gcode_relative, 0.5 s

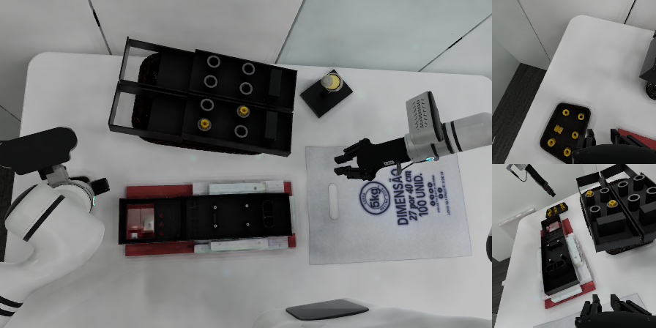R 308 -99 125, -8 71 -70, 92 -21 -32, 16. L 265 406 129, 26 16 -95, 33 -94 -7, 24. Camera 148 208 858, 22 -14 -97, -4 -99 14

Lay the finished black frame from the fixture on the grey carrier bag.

T1 G91 G1 X-23.8 Y61.6 Z-16.6 A-7.4 B-7.7 C9.9 S15.6
T2 G91 G1 X-35.5 Y-25.4 Z-24.5 A-10.6 B11.9 C-10.4 S23.6
